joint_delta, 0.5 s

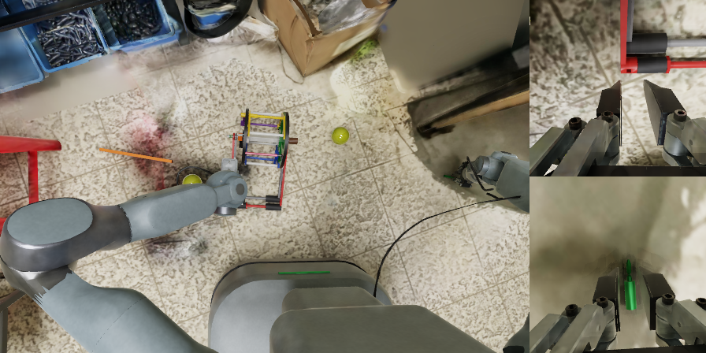R joints 0 45 -124 43 -133 1 24, 338 -645 17, -5 -25 -97, -98 21 0, 17. L joints -9 -39 96 -105 -136 21 -45, 262 226 116, -10 -1 -99, -7 -100 2, 19. Camera 293 200 1105, 5 -9 -100, -1 -100 9

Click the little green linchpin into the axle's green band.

R482508505474506490509483 L500500500500500500500499
